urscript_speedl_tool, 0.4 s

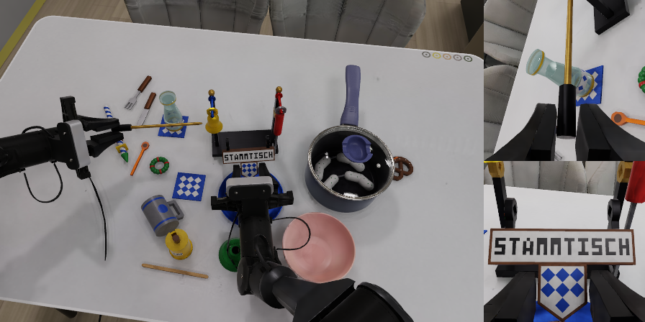R 15 639 341, -6 19 98, 100 -2 6, 34. L -253 583 405, 72 42 55, 4 77 -64, 12. Camera 698, 0 87 50, 100 0 0

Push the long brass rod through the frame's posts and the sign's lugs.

speedl(in_tool([0.000, 0.000, 0.000, 0.00, 0.00, 0.00]), a=5) # right
rq_move(255) # right
speedl(in_tool([0.019, 0.003, 0.017, -0.03, 0.03, 0.08]), a=5) # left
rq_move(255) # left
